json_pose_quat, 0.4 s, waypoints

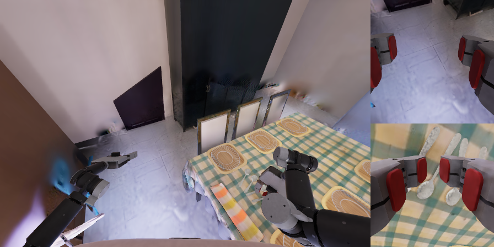R 392 -465 55, 12 0 -99, 69 72 9, 27. L 611 423 133, 74 2 -68, 3 -100 0, 106. Base. Camera 77 1 892, 76 1 -65, 1 -100 0
{"right": {"position": [0.392, -0.465, 0.055], "rotation": [0.056, 0.375, 0.925, 0.024], "gripper": 0.027}, "left": {"position": [0.611, 0.423, 0.133], "rotation": [0.007, -0.916, -0.013, -0.401], "gripper": 0.106}, "base": [0.000, 0.000, 0.000]}

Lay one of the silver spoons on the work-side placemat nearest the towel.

{"right": {"position": [0.373, -0.471, 0.044], "rotation": [0.009, 0.605, 0.796, 0.006]}, "left": {"position": [0.610, 0.424, 0.133]}, "base": [0.000, 0.000, -0.001]}
